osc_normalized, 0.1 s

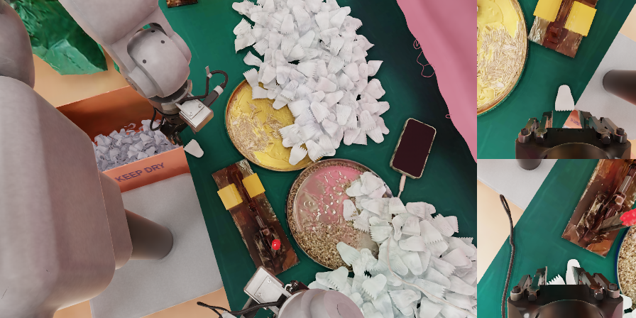R 327 -263 67, -1 0 -100, 82 57 0, 39. L 242 141 66, 0 0 -100, -87 -50 0, 39. Camera 268 -161 744, 10 30 -95, 95 -32 0

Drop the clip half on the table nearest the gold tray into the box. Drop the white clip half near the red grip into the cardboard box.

[0.000, 0.000, 0.000, 0.000, 0.000, 0.000, 0.01, 0.000, 0.000, 0.000, 0.000, 0.000, 0.000, -0.21]
